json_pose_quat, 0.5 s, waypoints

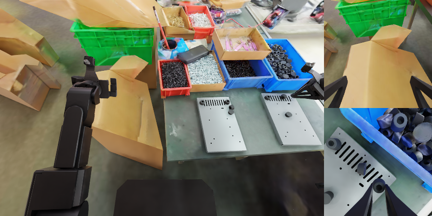R 588 -559 51, 24 23 -94, 67 -74 -1, 19. L 599 268 110, 83 9 -55, 3 -99 -12, 99. Base. Camera 218 26 547, 52 0 -86, 0 -100 1
{"right": {"position": [0.588, -0.559, 0.051], "rotation": [0.065, -0.920, -0.354, -0.155], "gripper": 0.019}, "left": {"position": [0.599, 0.268, 0.110], "rotation": [0.059, -0.881, 0.015, -0.469], "gripper": 0.099}, "base": [0.000, 0.000, 0.000]}

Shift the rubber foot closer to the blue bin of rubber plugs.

{"right": {"position": [0.586, -0.561, 0.044], "rotation": [0.063, -0.921, -0.352, -0.152], "gripper": 0.015}, "left": {"position": [0.599, 0.267, 0.110]}}
